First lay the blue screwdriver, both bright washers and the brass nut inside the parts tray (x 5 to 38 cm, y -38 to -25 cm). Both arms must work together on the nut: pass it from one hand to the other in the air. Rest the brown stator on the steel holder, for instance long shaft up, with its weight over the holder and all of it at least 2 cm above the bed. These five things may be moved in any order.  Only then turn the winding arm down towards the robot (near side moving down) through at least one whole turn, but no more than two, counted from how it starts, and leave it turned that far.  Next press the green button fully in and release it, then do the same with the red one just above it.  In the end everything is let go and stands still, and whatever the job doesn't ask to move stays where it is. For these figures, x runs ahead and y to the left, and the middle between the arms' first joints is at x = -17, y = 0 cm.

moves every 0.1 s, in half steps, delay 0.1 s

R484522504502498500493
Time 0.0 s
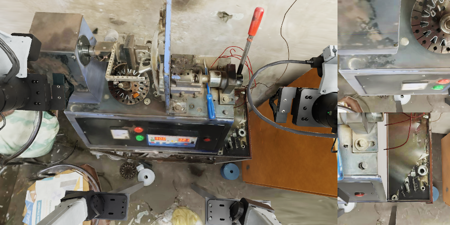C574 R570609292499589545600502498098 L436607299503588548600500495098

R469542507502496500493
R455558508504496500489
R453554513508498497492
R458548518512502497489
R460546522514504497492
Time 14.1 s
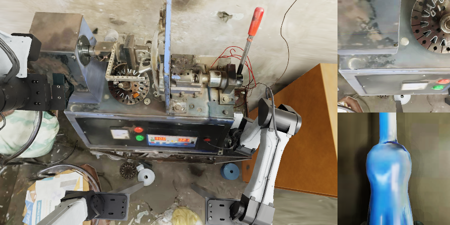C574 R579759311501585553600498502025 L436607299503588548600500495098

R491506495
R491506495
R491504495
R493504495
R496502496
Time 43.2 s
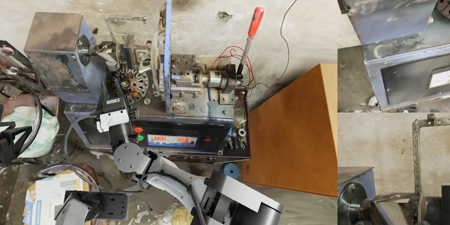C574 R465617305475481595596505526031 L414623280517575564597499476042

R499518472490502483509
R500516474492502483509
R497514470493500485505
R497510470493498485500
R497510472493498487500
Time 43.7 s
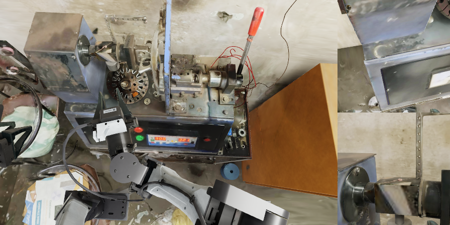C574 R464619301475485596597501525039 L414623280517575564597499476042

R500510474493500487500
R498512474493500487500
R498514478493498487500
R498512484495498488500
R499510488495498490500
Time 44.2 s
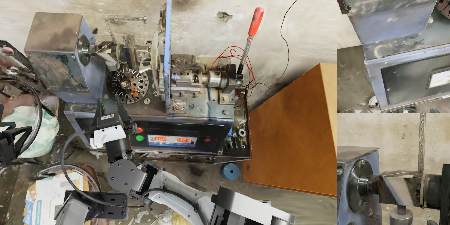C574 R464619297475488596597499525039 L414623280517575564597499476042

R497508490497498490500
R497508490497498490500
R497508490497498490500
R497508490497498492500
R497508490497498492500
R497506490497498492500
R497504492497500492500
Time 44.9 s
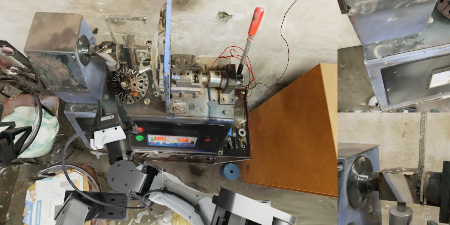C574 R464620297474489596597498526039 L414623280517575564597499476042

R497504492497500494500
R497502494497500494500
R497500494
R497502494
R497500494
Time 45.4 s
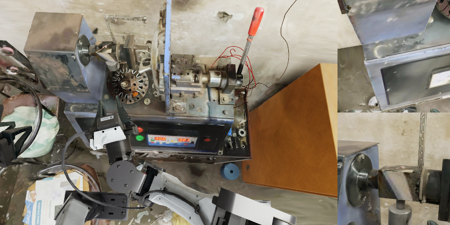C574 R464621297475489596597497525039 L414623280517575564597499476042

R497500494
R497500494
R497500494
R497500494
R497500494
R498500496
hold
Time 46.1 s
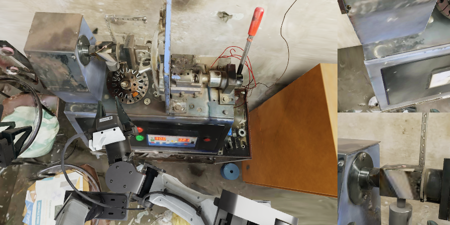C574 R464621296474490596597496526039 L414623280517575564597499476042

hold
hold
hold
hold
R499516510497498494500
R495562537488496481500
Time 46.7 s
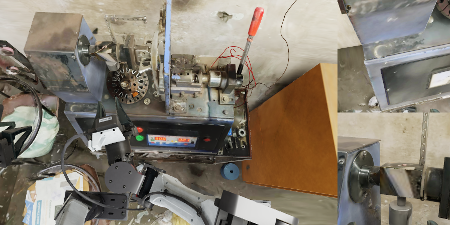C574 R464621296474491596597495526039 L414623280517575564597499476042

R500624566474492464500
R510682585459490454500
R520716584449490451500
R517692555452488458500
R504628522465490475500
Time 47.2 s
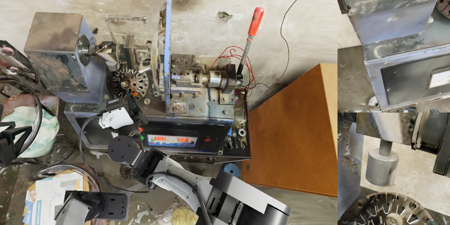C574 R468642308474513596594479528039 L414623280517575564597499476042

R494570505481492490500
R492540501490494497500
R494532503494496501500
R496528504494498501500
R496528504
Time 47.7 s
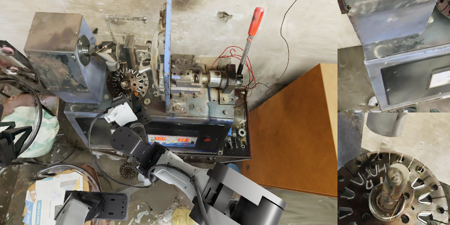C574 R469651310472523593591475534039 L414623280517575564597499476042

R498528504
R498528504
R498528504
R498528504
R498528504
R498524502
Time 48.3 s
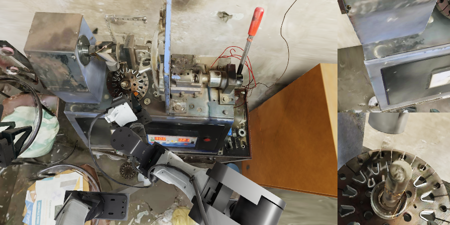C574 R468652310471524593591476534039 L414623280517575564597499476042

R496512502
hold
hold
hold
R498496502
hold
R498496502
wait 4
R498496502
R498496502
R500496502
R498500516499502506500
R495504533495504513500
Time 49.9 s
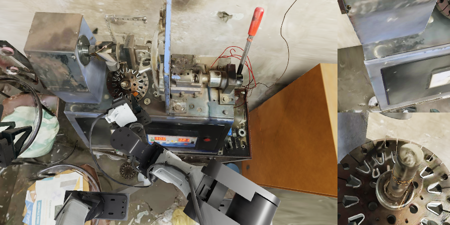C574 R468655310471526592590476535039 L414623280517575564597499476042

R494506547494504517500
R495510551492504519500
R494512547492504517500
R492512539493502513500
R492510525495500509500
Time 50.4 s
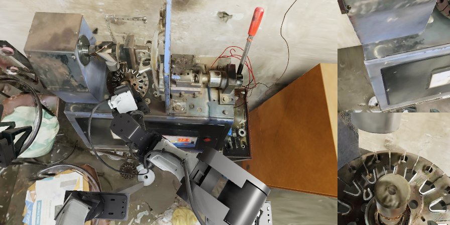C574 R467656319472526592594487533039 L414623280517575564597499476042

R494512519494500503500
R496512516
R496512518
R499514512
R501516512
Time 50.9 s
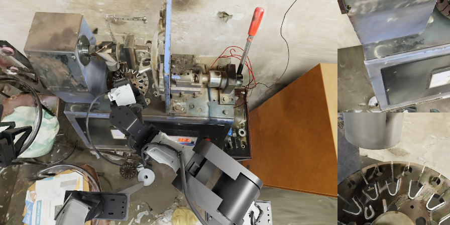C574 R465656323471526592594491532039 L414623280517575564597499476042

R499516512
R500514516
R500514516
R503512510
R503510506
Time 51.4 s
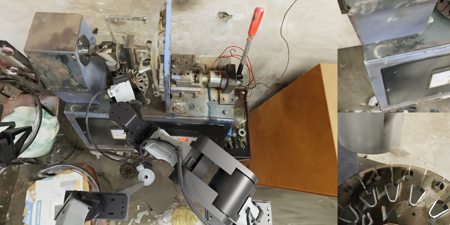C574 R464657326471526592594491532039 L414623280517575564597499476042

R504510502498498496461
R504510502498500496461
R504510500498500496483
R504510500498500496485
R502510500498498496485
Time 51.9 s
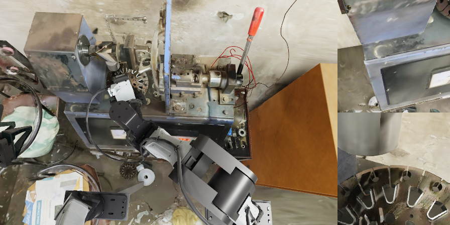C574 R464657326471526592594491532016 L414623280517575564597499476042

R502510500498498496485
R502510500
R502510500
R504510500
R504510500
R502510500
R502510500
R504508500
R502510500
R504510500
R502508500
R502510500
R502510500
R502510500
R502510500
R504510500
R504510500
R502508500
R502508500
R500492502502500502490
R499474506505500506490
R497456508509502509490
R495440511511502515490
R493422511516504519490
R491406513518504522490
R491388515523504528490
R489372515525504532490
R489372515525504532490
R489372515525504532490
R491374515525504532490
R491372515525504532490
R491374515525504532490
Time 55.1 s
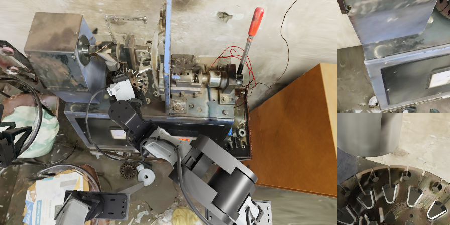C574 R464657327471526592594491532016 L414623280517575564597499476042

R491374515525504532490
R491374515525504532490
R491374515525504532490
R491374515525504532490
R491374515525504532490
R491378513525504532490
R493378513527504534490
R493378513527504534490
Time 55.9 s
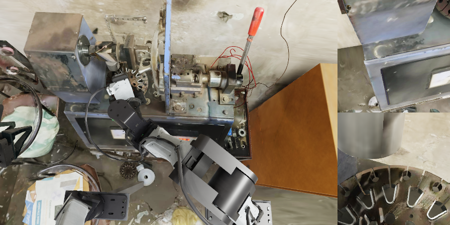C574 R464657327471527592594490532016 L414623280517575564597499476042

R493378511527504534490
R491372513527504534490
R491366515527506534490
R491366515527506534490
R491368515527506534490
R493368515528506536490
R493368515530506535490
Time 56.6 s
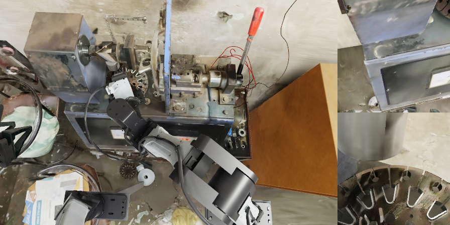C574 R463657327472529592594490532016 L414623280517575564597499476042

R493368513530506535490
R493368513530506535490
R493368513530506535490
R493368513530506535490
R493368513530506535490
R493370513530506535490
R493372513530506535490
R493372515530506535490
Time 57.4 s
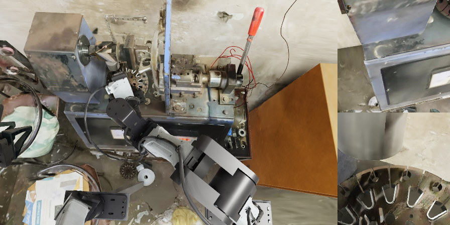C574 R464657327472530591594489532016 L414623280517575564597499476042

R491372515530504537490
R491372515530504537490
R489372515532504537490
R489372515532504539490
R490372517532504539490
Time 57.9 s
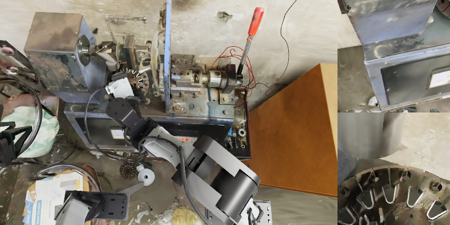C574 R464657327472531591594488532016 L414623280517575564597499476042

R490372517532504539490
R489372515532504539490
R489372515532504539490
R489372515532504539490
R489372515532504539490
R489372515532504539490
R489374515532504539490
R489380515532504537490
R489394515530504535490
R489408515527504534490
R491418515525504532490
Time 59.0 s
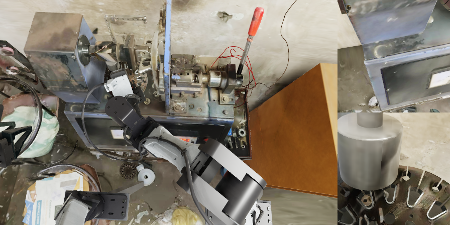C574 R464651327471527592594491532016 L414623280517575564597499476042

R491420515525504530490
R491420513525504530490
R494422501525504530490
R497424486525504530490
R499424470523504530490
R504426455521506528490
R500434442519504526490
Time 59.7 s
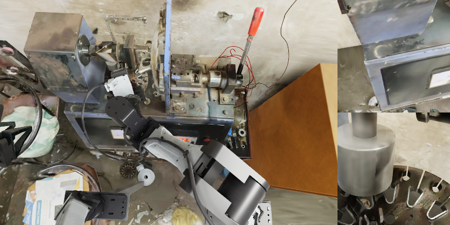C574 R465648325473526593595491530016 L414623280517575564597499476042

R496442434514502525490
R494452432512500523490
R497460432510502519490
R499456432510504519490
R504454433510506519490
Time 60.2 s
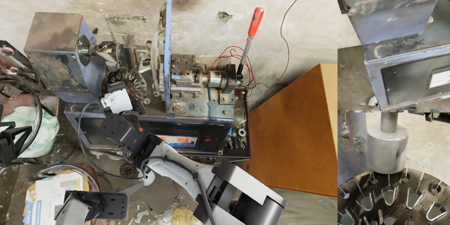C574 R464645314471526592594492532016 L414623280517575564597499476042

R510454437510508519490
R514460438507510515490
R527472441503510512490
R537488442499512506490
R549500443492512501490
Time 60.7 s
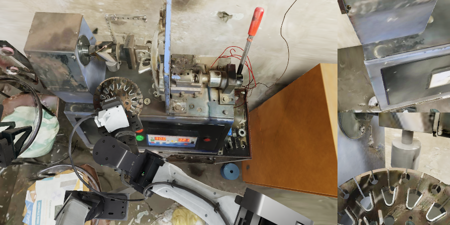C574 R465634299468523592594497533016 L414623280517575564597499476042

R555508446490514499490
R562514450488514497490
R566518454485514495490
R570522459485514493490
R575526465483516492490
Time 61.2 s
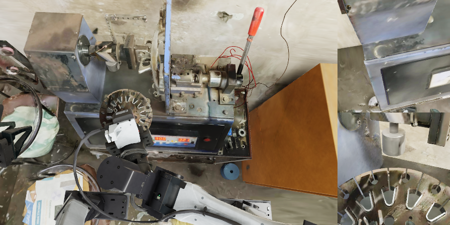C574 R473628289469530590594500533016 L414623280517575564597499476042

R578532472483516490490
R578538476483514486490
R577544483485512485490
R575548487482510484490
R573552491482508482490
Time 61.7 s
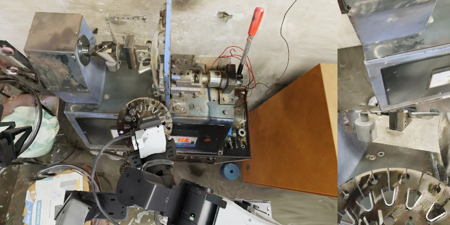C574 R489623282471539587595505530016 L414623280517575564597499476042

R574554499480508482490
R573554503482508480490
R571554503480506480490
R565552506480504480490
R561552508480502480490
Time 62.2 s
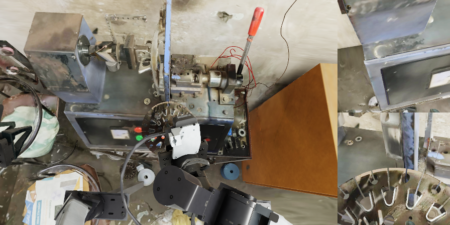C574 R505621281474547584596507526016 L414623280517575564597499476042

R554550517480500478490
R549548525480498478490
R538544539482496478490
R527536550482494482490
R510524565487490485490
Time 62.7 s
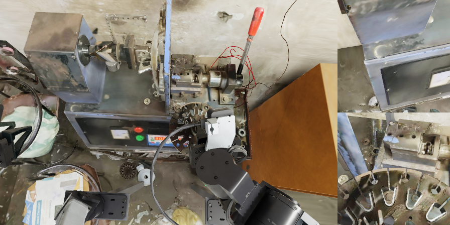C574 R522623283481556580598504521016 L414623280517575564597499476042

R495510577491488491490
R477500591495484494490
R463494600498482496490
R454494609502482500490
R453492615504482502490
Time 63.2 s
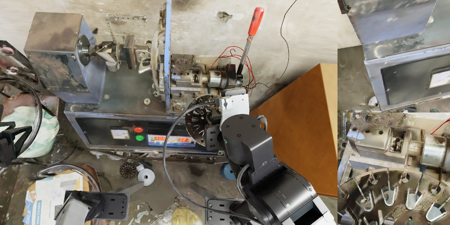C574 R531624292486564576598499519016 L414623280517575564597499476042

R453490619508484503490
R454486623509486505490
R454486625511486505490
R454488627511486507490
R454492627511486507490
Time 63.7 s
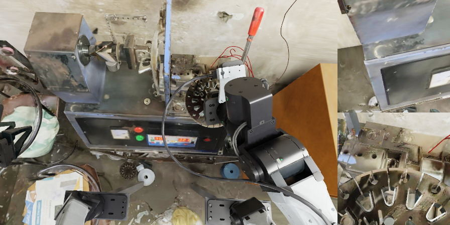C574 R530623306486566574598498520016 L414623280517575564597499476042

R454496627511486507490
R454500627511486507490
R452502627511486507490
R452506623511486507490
R453510615513486507490
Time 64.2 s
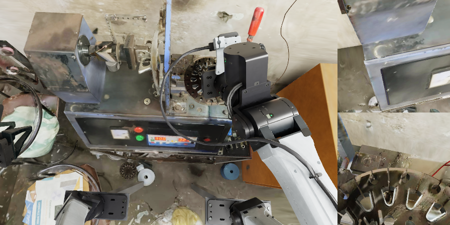C574 R529622321486566574598497520016 L414623280517575564597499476042

R455512597513486509490
R456520585511488509490
R457524576511488507490
R457526572511488507490
R458520568511488509490
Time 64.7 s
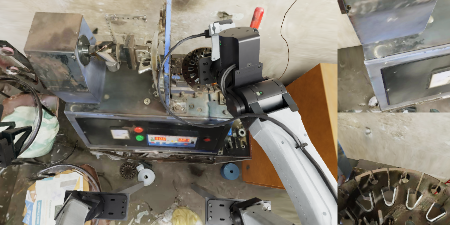C574 R528624330486566574598497521016 L414623280517575564597499476042

R460518564511488509490
R460520562511488509490
R460522564513488509490
R460526564511488509490
R460530562511488507490
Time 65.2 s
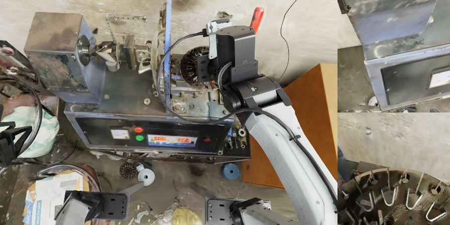C574 R527626332486565574598497521016 L414623280517575564597499476042

R461530558511488507490
R463528554509490507490
R465524550509490507490
R464524548509490507490
R464526548509490507490
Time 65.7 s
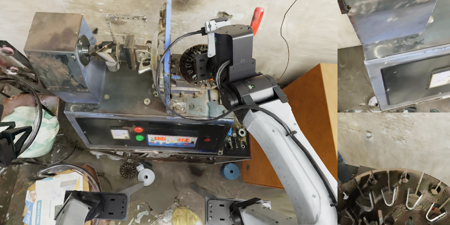C574 R527627333485565575598497521016 L414623280517575564597499476042

R464526548509490507490
R466526547509490507490
R466526547507490507490
R466526547507490507490
R466526547507490507490
R466526545507490507490
R466526547507490507490
R466528547507490507490
R466528547507490507490
R466528545507490507490
R466540545505488508490
R468552547505486508490
R468564547503486508490
R468576545503484506490
R468586541501484506490
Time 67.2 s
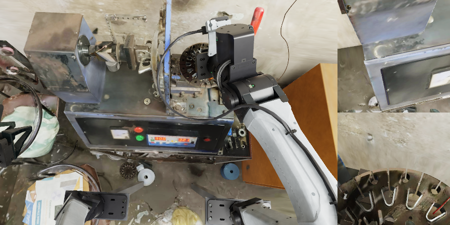C574 R527627335484564576598498522016 L414623280517575564597499476042

R469594537497482506490
R469592535497482506490
R469584535499482508490
R467572533501484508490
R465564533503484508490
